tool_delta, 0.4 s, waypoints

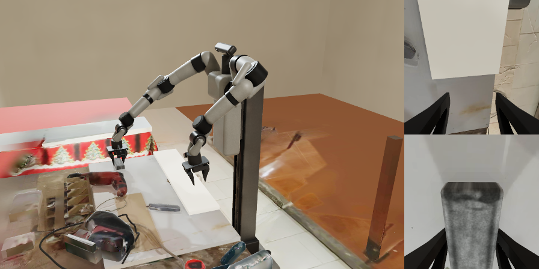R -452 807 1768, -1 100 1, -91 0 -41, 47. L -13 702 1356, 16 98 6, 92 -18 34, 47. Base. Camera 836, 0 34 94, 100 0 0

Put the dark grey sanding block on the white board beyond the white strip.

R498499510501500500494 L500500500500500500499
